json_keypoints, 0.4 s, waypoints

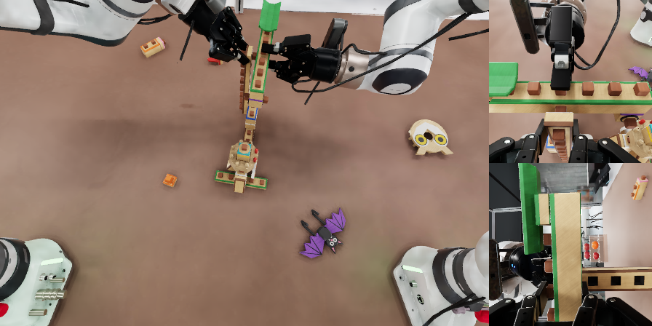R 477 -58 294, 14 99 1, -1 1 -100, 44. L 485 -8 289, -11 -70 -70, -99 15 0, 32. Camera 5 1 790, 37 -2 -93, 2 -100 3
{"right": {"points": [459.8, -176.8, 292.4, 476.9, -58.5, 325.7, 476.4, -57.6, 262.2]}, "left": {"points": [497.8, 76.3, 373.8, 459.7, -4.2, 289.4, 510.7, -11.9, 289.5]}}

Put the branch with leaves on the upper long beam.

{"right": {"points": [461.5, -169.2, 292.2, 478.3, -50.6, 305.5, 478.1, -50.3, 281.4]}, "left": {"points": [498.5, 76.0, 373.8, 475.9, -6.9, 289.4, 495.8, -9.8, 289.4]}}
